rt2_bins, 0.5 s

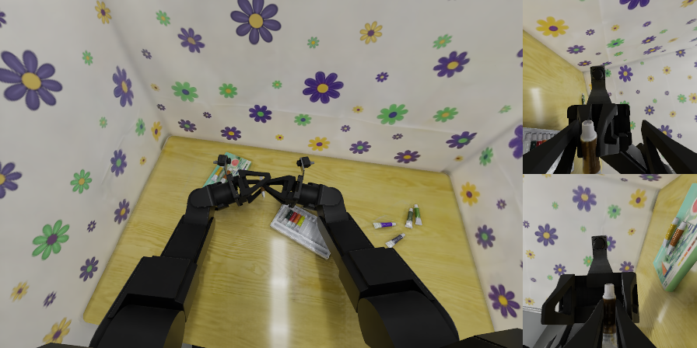R 507 13 132, 25 97 5, 18 1 -98, 11. L 510 13 150, 32 -94 8, -22 1 97, 62. Base. Camera 214 28 678, 51 -1 -86, 0 -100 1

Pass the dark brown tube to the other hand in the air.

0 128 127 128 128 127 127 255 121 134 123 128 131 130 91 128 128 128
